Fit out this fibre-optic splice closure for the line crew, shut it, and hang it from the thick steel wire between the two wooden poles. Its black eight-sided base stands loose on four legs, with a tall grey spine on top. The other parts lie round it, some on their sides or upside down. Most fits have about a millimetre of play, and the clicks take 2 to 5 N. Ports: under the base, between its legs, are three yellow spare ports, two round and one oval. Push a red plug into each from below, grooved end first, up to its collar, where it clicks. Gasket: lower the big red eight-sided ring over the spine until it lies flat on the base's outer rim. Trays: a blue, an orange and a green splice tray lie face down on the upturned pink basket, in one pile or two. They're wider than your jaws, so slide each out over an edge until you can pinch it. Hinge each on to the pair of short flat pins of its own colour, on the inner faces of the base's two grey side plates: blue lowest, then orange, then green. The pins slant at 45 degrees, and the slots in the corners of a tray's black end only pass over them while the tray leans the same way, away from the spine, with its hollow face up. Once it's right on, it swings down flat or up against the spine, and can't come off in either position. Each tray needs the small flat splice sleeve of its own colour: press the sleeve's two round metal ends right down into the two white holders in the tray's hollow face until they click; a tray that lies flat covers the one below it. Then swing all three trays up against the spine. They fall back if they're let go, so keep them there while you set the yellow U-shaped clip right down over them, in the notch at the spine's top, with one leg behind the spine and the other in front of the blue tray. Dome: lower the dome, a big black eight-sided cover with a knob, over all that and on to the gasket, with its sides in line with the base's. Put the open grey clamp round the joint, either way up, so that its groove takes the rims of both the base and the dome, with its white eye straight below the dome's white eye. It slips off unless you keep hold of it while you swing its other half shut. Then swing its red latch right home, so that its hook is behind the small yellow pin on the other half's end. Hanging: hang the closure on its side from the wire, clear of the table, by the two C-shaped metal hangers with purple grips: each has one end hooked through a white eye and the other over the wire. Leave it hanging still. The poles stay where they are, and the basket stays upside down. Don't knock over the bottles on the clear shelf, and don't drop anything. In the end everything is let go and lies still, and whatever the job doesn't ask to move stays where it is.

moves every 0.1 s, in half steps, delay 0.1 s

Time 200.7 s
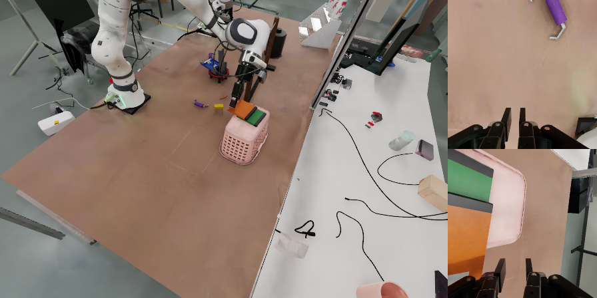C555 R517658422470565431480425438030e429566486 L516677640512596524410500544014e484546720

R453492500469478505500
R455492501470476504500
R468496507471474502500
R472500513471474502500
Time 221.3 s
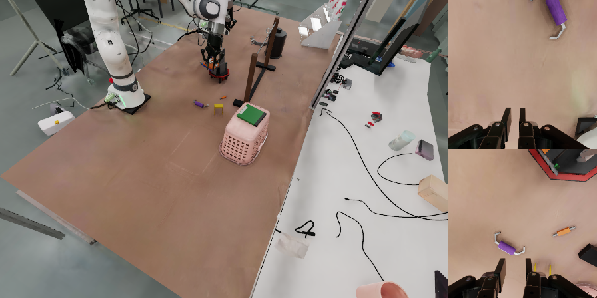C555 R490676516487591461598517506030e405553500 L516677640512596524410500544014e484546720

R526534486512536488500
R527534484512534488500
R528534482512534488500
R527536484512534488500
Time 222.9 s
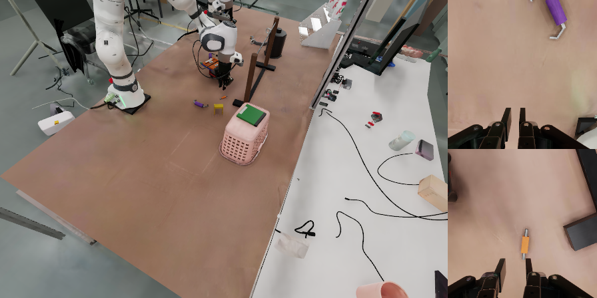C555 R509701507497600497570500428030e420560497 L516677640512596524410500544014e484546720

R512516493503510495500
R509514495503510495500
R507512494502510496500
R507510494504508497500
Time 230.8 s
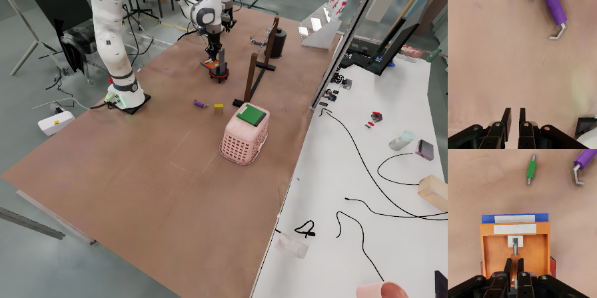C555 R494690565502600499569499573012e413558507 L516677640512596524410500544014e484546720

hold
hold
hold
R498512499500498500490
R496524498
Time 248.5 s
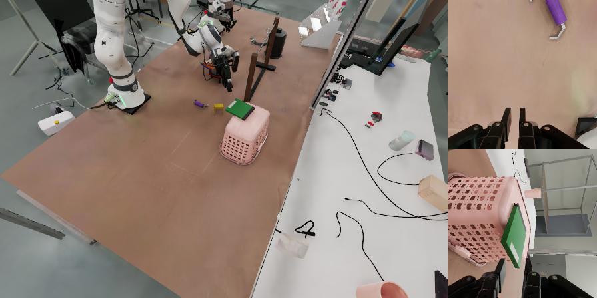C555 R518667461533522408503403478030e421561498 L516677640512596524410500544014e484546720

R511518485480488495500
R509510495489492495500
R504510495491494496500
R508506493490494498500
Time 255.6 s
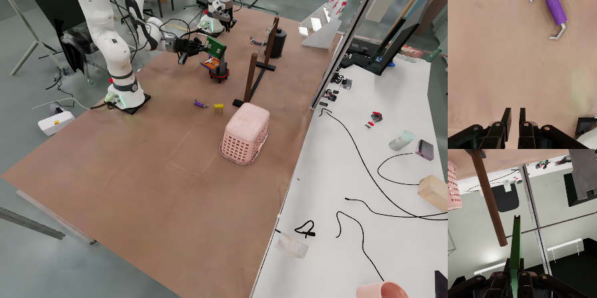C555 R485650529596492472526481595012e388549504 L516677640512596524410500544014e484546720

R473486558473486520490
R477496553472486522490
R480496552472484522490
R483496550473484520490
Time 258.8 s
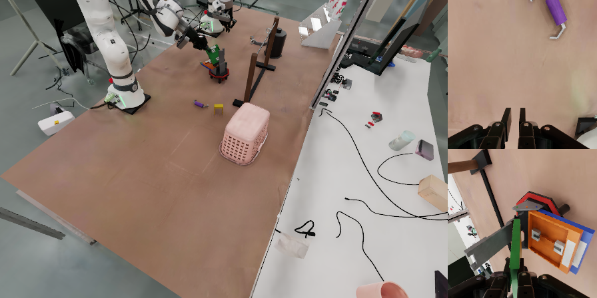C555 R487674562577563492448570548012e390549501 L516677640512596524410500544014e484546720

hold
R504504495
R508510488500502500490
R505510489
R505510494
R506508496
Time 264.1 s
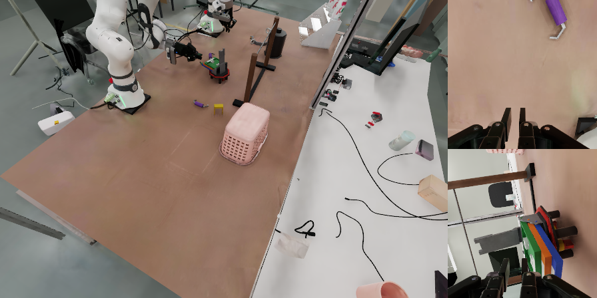C555 R475684564593514467492597521025e404567533 L516677640512596524410500544014e484546720

R507468477524528491540
R505468476524528491530
R506466474524528491520
R509472471524528491510
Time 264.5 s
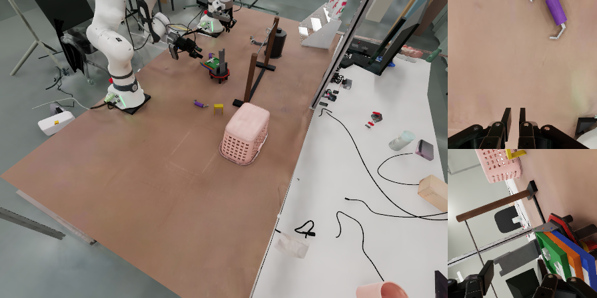C555 R476677558586516451505592539064e403565530 L516677640512596524410500544014e484546720

R508474468525528489500
R510482465525528489500
R511486461524528491500
R514492456524528491500
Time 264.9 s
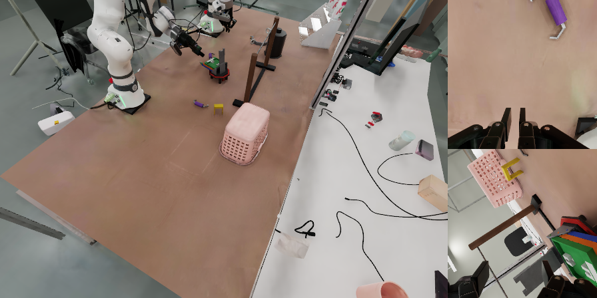C555 R478672551575520437521583552070e403562526 L516677640512596524410500544014e484546720

R515496454524528491500
R515502449524528491500
R516506448524528491500
R517508444524528491500
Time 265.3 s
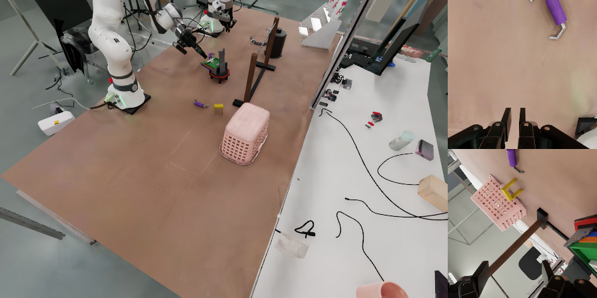C555 R481671541563528427538571560070e404560522 L516677640512596524410500544014e484546720

R517510444524528491500
R517512444522526490500 L480512482491486500516
R517514444522524490500 L459524461485474500516
R510512460516516494500 L461524464489480499513
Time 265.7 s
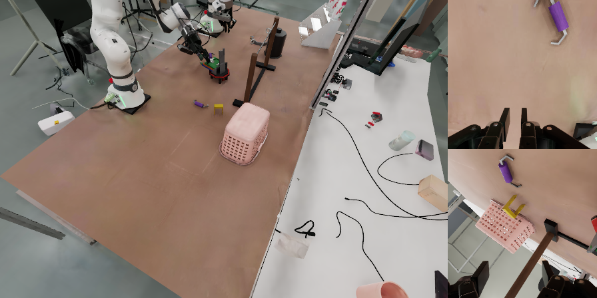C555 R484673530549537421555557561070e406559517 L514678638510597521407502537023e485546720

R511514459516516494500 L463524465491480500500
R511516452517520492500 L463522456487474500500
R514514456515516496500 L463522465489482499500
R517514455516518494500 L462524469490480498500
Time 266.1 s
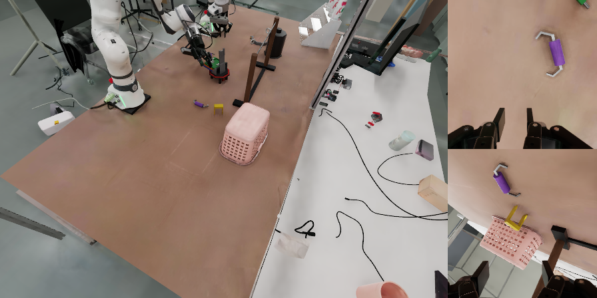C555 R487676520541545420565547559070e407557513 L506683630507599514402504521030e486546715

R513516453519522491500 L464520459486472498500
R514516456513516495500 L466520464487480499500
R518518453515516496500 L463524465489482499500
R512518450518520491500 L462522458487474499500
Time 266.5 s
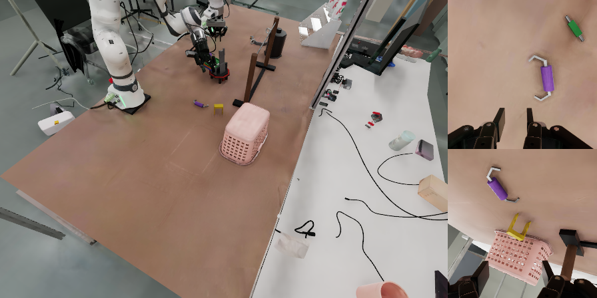C555 R489679511532552421575537555070e408556508 L499688623507600507400506505030e488546709

R514516456516518494500 L466520464489480499500
R517516450516516494500 L466524464489480499500
R513520453519520493500 L465522457486474498500
R511516457515516496500 L463522465489482499500
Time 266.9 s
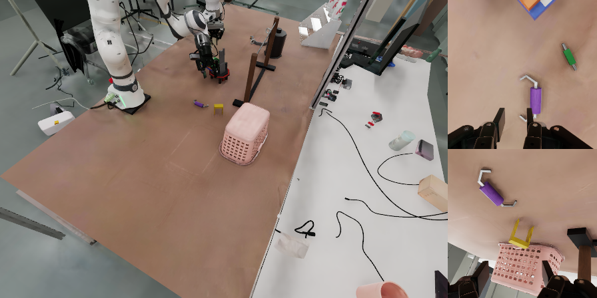C555 R492682502524560424584527548070e408555504 L492692615507600499401506487030e491547703

R516516452516516494500 L465524466489480499500
R513520453518520491500 L467520458486474498500
R512516455514518493500 L464520463488482497500
R517516450515518496500 L464524463489480499500
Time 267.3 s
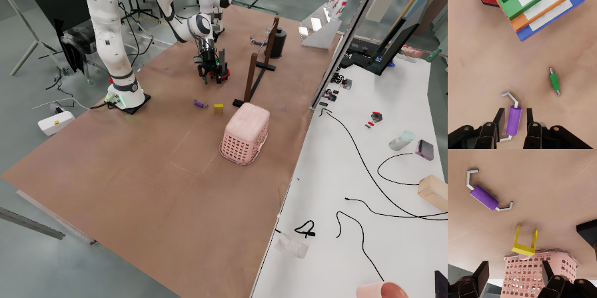C555 R495686492517568429591517538070e409555500 L483696608508599491404505471030e494550695

R514518456519520493500 L469522457485472500500
R515518458516516494500 L466522464487480499500
R516516452513514495500 L465524466490482498500
R510516465513516495500 L476516462490480498500
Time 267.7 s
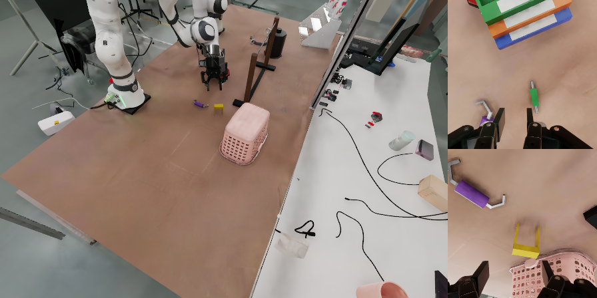C555 R498689483511576436596509528070e410554496 L476701601510598484410502455030e496553686

R512516459515518496500 L470520464490482498500
R512512470508510497500 L479516479494488499500
R508510482506508496500 L498504490496496498500
R507510486506508496500 L504498500
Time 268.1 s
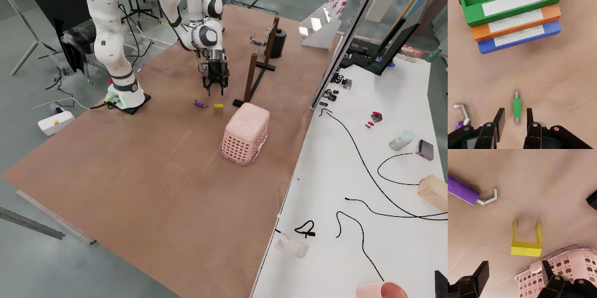C555 R500691476508581441598504518070e412555493 L471704595513597480416500446030e495556680

R508510473508508497500
R507510477507506499500
R504510486504506500500
R503508488504506500500
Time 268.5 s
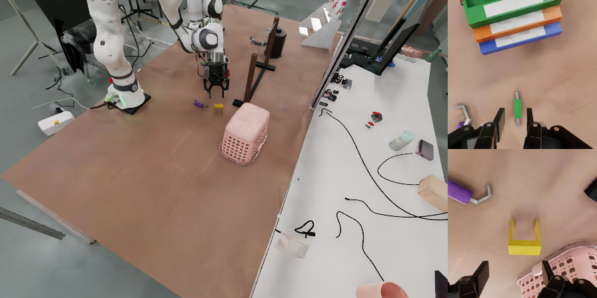C555 R501692473506583445599501513070e412555491 L472704595513597480416500446030e495556681

R508506484505506498500
R508506484505504498500
R503506488
R502506496
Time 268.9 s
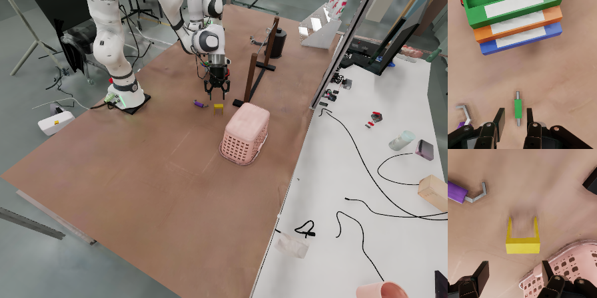C555 R502693470506585447599500510070e413555490 L472704596513597480416500446030e495556681

R501504498
hold
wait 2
L500522500500498500500
L501546498500494500500
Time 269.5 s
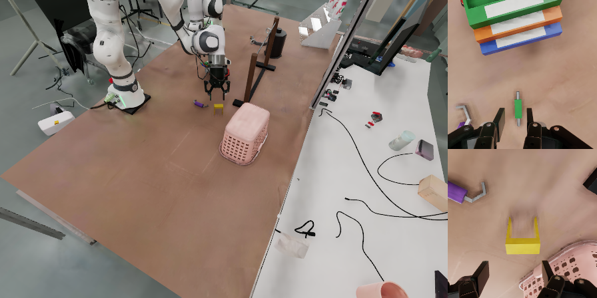C555 R502694470505585448600500510070e413555490 L472704596513597480416500446030e495557680

L497554496
L498544490
L502524490
L503522493
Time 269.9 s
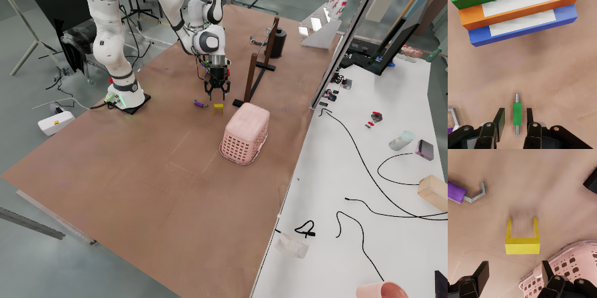C555 R502694470505585448600500510070e413555490 L472713595513597480417500444030e495561673

L501518494
L501514494
L500508496
L499508497
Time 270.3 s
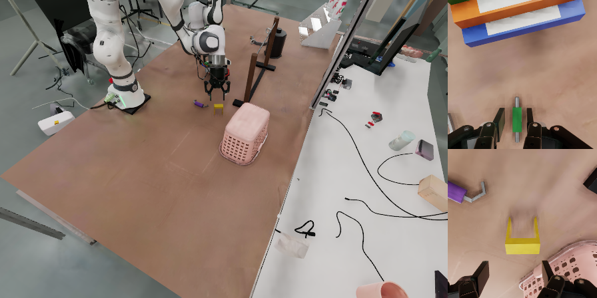C555 R502694470505585448600500510070e413555490 L473716595513597480417500444030e495563671

L497506496500498500470
L500504496500498500470
L499502497500500500474
L499502497500500500484
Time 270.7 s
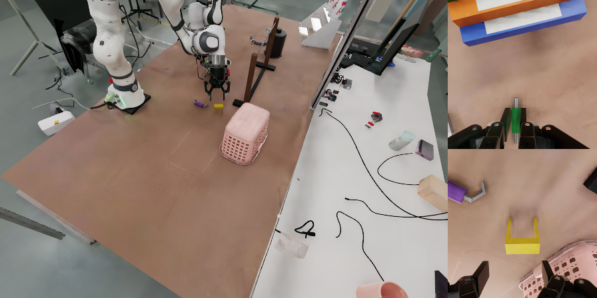C555 R502694470505585448600500510070e413555490 L473716595513597480417500444013e495563670

L498502499500500500490
L498502499500500500490
L500502500500500500490
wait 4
L502474496
L504444495
L518410480499496497490
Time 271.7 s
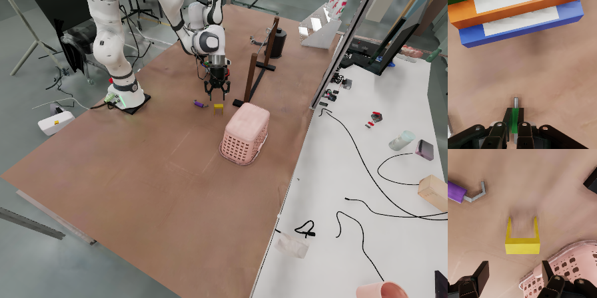C555 R502694470505585448600500510070e413555490 L472714594513597480417500444011e495562672

L532400473500492496490
L538408460501492494490
L542416453500492496490
L542438449500490496490
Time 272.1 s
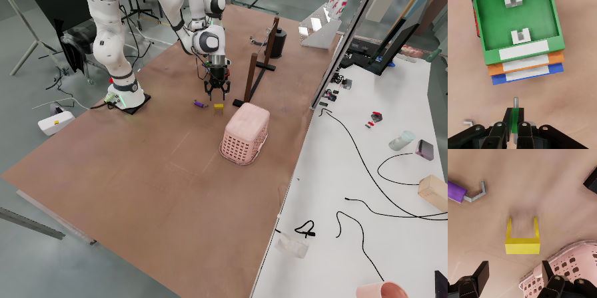C555 R502694470505585448600500510070e413555490 L479695586517596480421501439011e496556682

L542458453500490496490
L539474454500492496490
L539480450498492499490
L539484450498490499490
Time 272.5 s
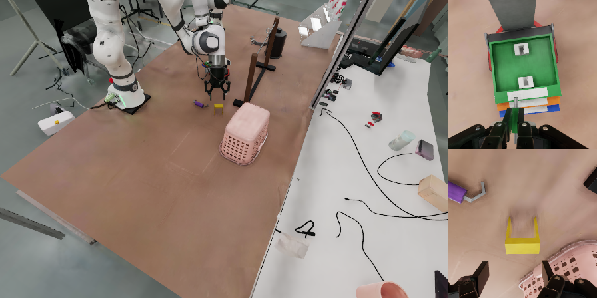C555 R502694470505585448600500510070e413555490 L487687576521596480425503434011e497556681

L533490458500492500490
L524492467500494500490
L513490482
L511496485500498500490
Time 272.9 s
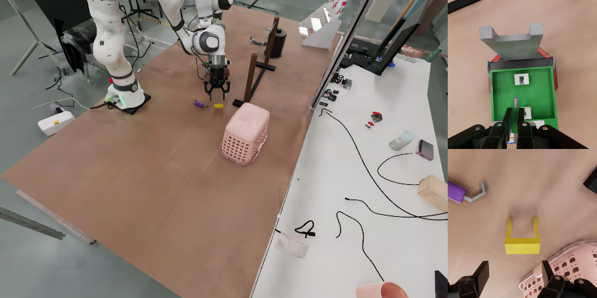C555 R502694470505585448600500510070e413555490 L494685567523595480429502429011e499559677

L509502486499498502490
L512504484
L510502487499498502490
L508498488
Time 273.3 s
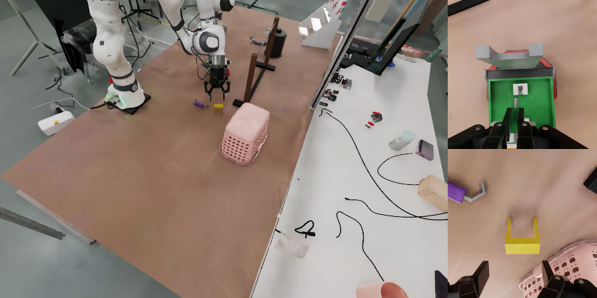C555 R502694470505585448600500510070e413555490 L496686564522595480430501428011e500560675

L506498487500498500490
L508500488
L507500490500498500490
L505496494
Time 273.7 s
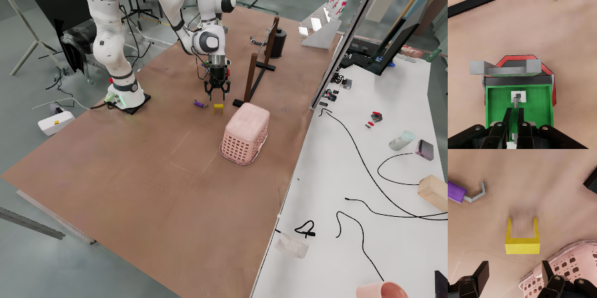C555 R502694470505585448600500510070e413555490 L497687562522596480431501427011e501561673

L502496501
L499494502
L499496502
L501496503
L501496503
L501496503
L499496502
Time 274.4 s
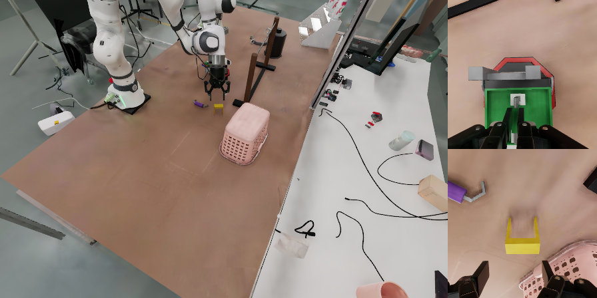C555 R502694470505585448600500510070e413555490 L498687561522595480432501427011e501562673

hold
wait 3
L498512499502496505490
L496522498505494509490
L498522495503496508490
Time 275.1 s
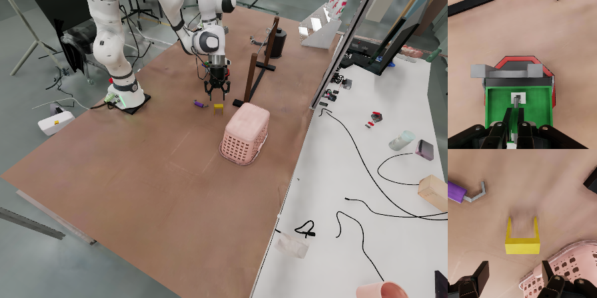C555 R502694470505585448600500510070e413555490 L497688562521596482433500426011e501562673

L501518494
L500512496
L499512497
L500514496
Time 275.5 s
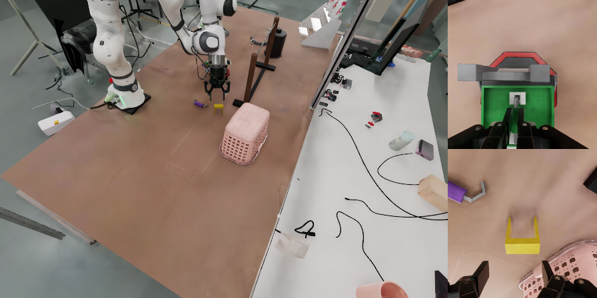C555 R502694470505585448600500510070e413555490 L497691561518597483434499425011e502564671

L502514496
L502518496
L502522496
L502514496
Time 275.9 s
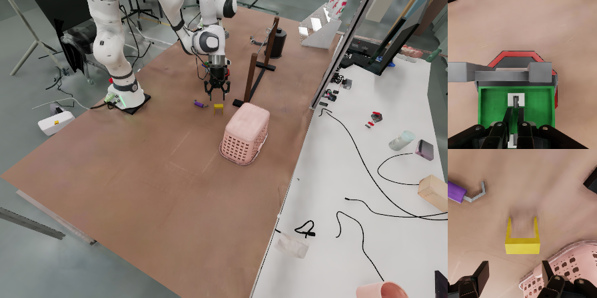C555 R502694470505585448600500510070e413555490 L497693561519597483434499425011e503564670

L501512498
L501510498
L501510498
L501510498
L501510498
L501510498
L501510498
L501510498
L501510498
L501510498
L501510498
L501510498
L501506498
L501502498
L501502498500500500514
L501502498500500500508
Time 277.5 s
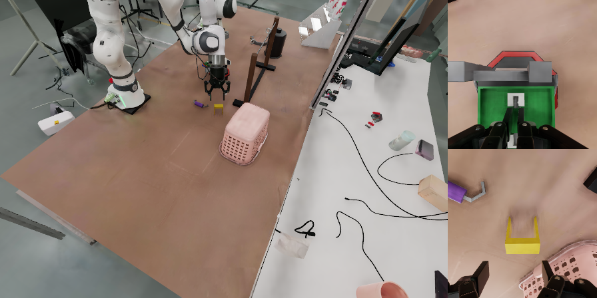C555 R502694470505585448600500510070e413555490 L497693561519597483434499425011e503565670

L501502498500500500507
hold
L500496496
hold
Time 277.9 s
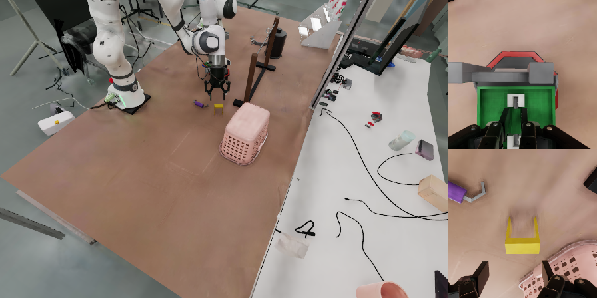C555 R502694470505585448600500510070e414556490 L497693561519597483434499425018e503564670

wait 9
R507498512485502500500 L501472503
R514494522469502496500 L502444505
R513496524475500497500 L516444532501494503500
R507500510492500498500 L530470558503490504500
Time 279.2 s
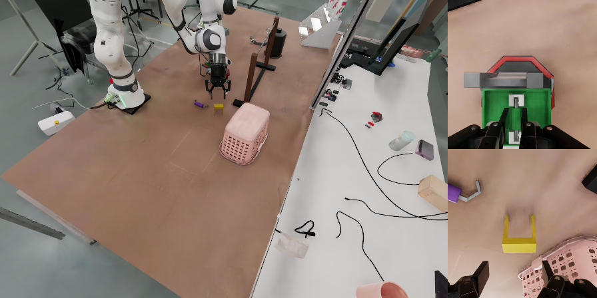C555 R503693473506578437600500510070e416557493 L498686561519597482434499425018e502562673

R500496485 L536496565502490505500
R499498493 L533494557499490506500
R497500507 L530488558500490504500
L533492566500488504500
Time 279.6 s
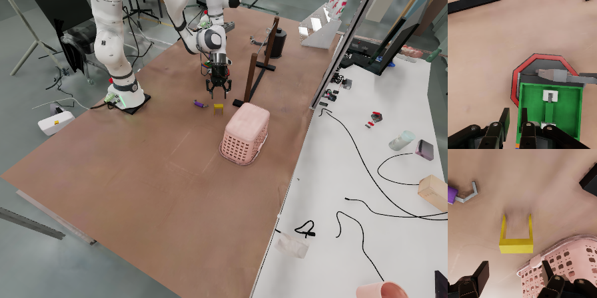C555 R504693472506577436600500509070e417558494 L506683573518597485441499420018e502556682

R500498496 L521496541500492504500
L519498540500494504500
L525496547500490504500
L539494569501488503500
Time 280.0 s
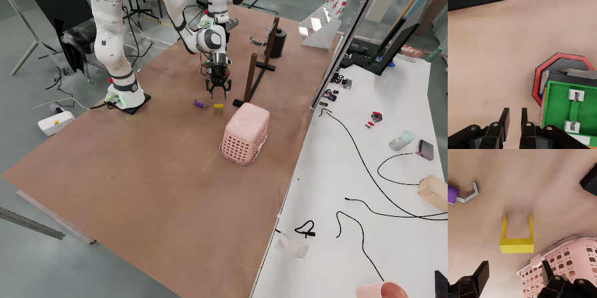C555 R504693472506577436600500509070e417558494 L511682583517598487446498416018e501552689

L524492544499494502500
L517496539500494504500
L525498547500490504500
L541494568500488504500
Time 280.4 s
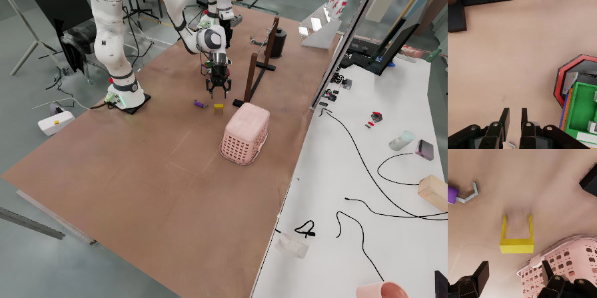C555 R504693472506577436600500509070e417558494 L517681593516598489452498412018e499549696

L524494542499492502500
L517496539501494503500
L527498546501490503500
L539494567500486504500
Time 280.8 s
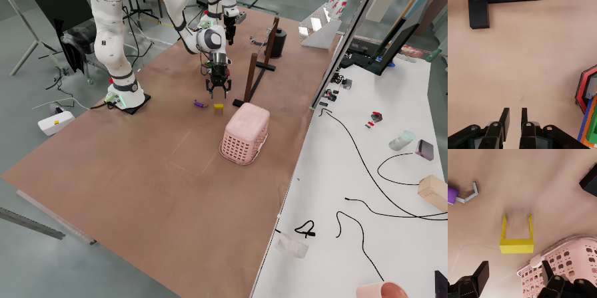C555 R504693472506577436600500509070e417558494 L523680602515598491458498409018e496547703

L524494544498492504500
L518496537498494504500
L527498546501490503500
L538494564501488503500
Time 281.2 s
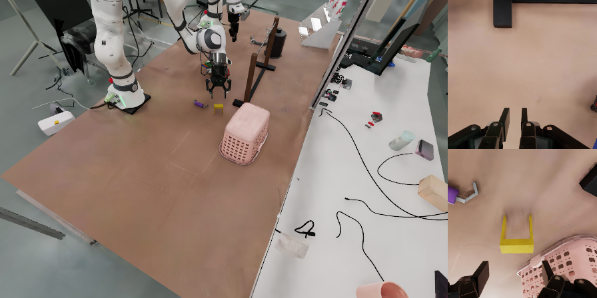C555 R504693472506577436600500509070e417558494 L529679612513599492465497406018e493546710

L524492544501494503500
L512496530501496503500
L514500526501494503500
L521498532499494502500
